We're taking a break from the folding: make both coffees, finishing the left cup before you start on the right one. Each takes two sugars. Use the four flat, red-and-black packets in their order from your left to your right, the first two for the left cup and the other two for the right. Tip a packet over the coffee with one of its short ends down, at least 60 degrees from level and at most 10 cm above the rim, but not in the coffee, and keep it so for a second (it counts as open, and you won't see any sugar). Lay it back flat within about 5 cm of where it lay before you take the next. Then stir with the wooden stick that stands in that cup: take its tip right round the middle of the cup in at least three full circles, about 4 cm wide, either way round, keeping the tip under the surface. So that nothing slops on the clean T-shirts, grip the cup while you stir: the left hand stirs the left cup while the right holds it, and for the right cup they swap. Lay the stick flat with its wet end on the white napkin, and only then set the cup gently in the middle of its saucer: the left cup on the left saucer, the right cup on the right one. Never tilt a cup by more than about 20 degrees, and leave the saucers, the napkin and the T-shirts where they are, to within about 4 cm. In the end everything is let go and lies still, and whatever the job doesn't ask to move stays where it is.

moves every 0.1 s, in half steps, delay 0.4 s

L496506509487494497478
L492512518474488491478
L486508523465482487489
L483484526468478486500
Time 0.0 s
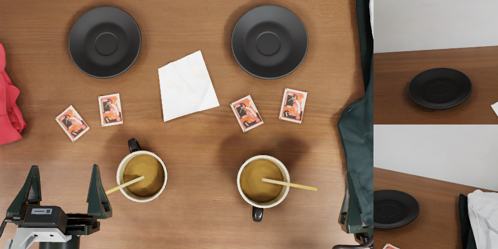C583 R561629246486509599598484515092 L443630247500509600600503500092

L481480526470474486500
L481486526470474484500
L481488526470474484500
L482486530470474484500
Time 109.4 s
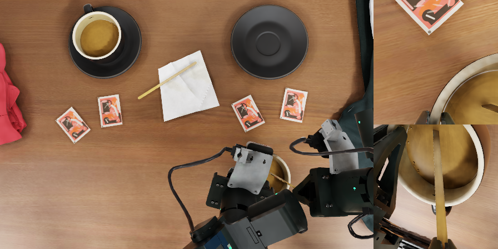C583 R535647236452587487588547494004 L514666246513583555597502475010

R504486497485488499497
R495496497488484509497
R487500497492482518497
R480502502501486524497
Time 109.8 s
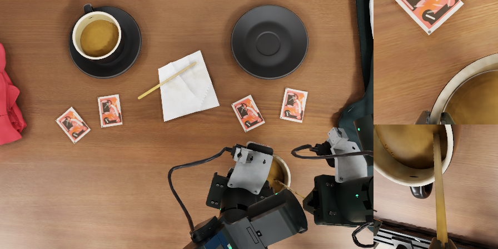C583 R539646231461590478592537488004 L514666246513583555597502475010

R475502509508490527497
R477504515517496523497
R480510512520502518497
R491508508518506508497
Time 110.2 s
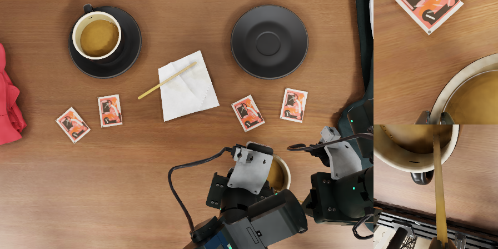C583 R537647230458585468591541490004 L514666246513583555597502475010

R501498506520510500497
R511492504516514490497
R520492496512514481497
R528494488503512475497
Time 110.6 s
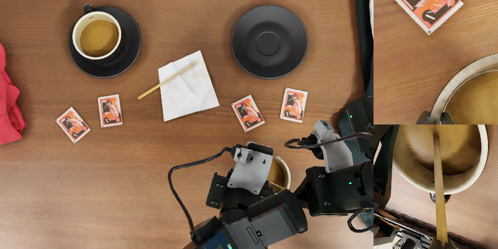C583 R534649234451584476587549495004 L514666246513583555597502475010

R531494483496508472497
R526492478487502476497
R521484483486496481497
R509484494486490493497
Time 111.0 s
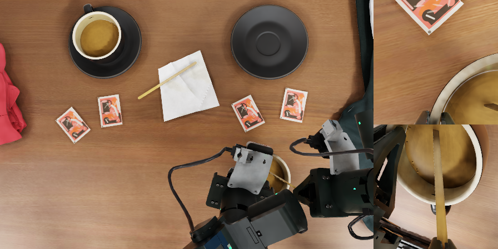C583 R536647236453588488588546494004 L514666246513583555597502475010

R501490496484486501497
R491498498488484513497
R485500499494484520497
R478502505505488525497
